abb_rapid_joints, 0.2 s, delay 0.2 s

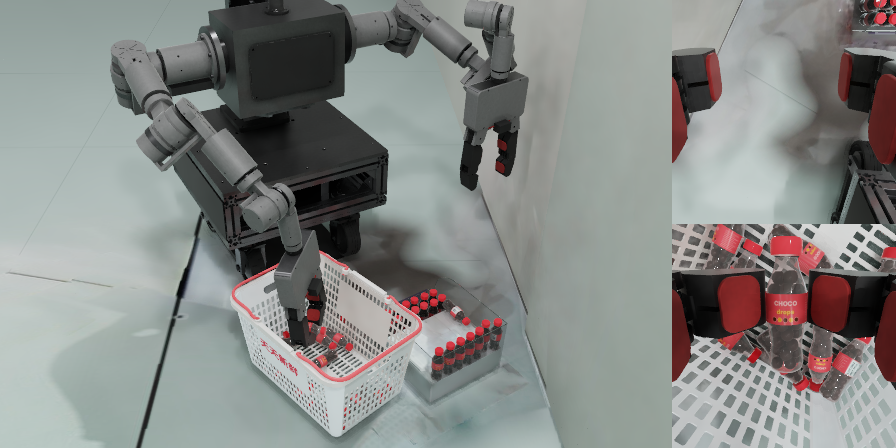R joints -15 91 129 36 -42 46 -21, 477 -146 34, -1 15 -99, 69 -71 -11, 3. L joints -151 -67 126 -101 -64 133 -60, 417 431 317, -1 2 -100, 3 -100 -2, 106. Camera 1719 -737 1317, -73 39 -56, 47 88 0
T_ROB_R: MoveAbsJ [-14.7,91.2,128.8,36.2,-42.4,46.2,-21.1], vmax, fine, tool0;
T_ROB_R: g_MoveTo 2.8;
T_ROB_L: MoveAbsJ [-151.2,-67.5,126.4,-100.7,-63.9,133.5,-59.9], vmax, fine, tool0;
T_ROB_L: g_MoveTo 106.0;

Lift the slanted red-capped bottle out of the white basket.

T_ROB_R: MoveAbsJ [-2.3,95.3,123.1,32.7,-24.5,54.6,1.3], vmax, fine, tool0;
T_ROB_R: g_MoveTo 0.0;
T_ROB_L: MoveAbsJ [-151.6,-67.7,126.5,-100.1,-63.8,133.4,-59.6], vmax, fine, tool0;
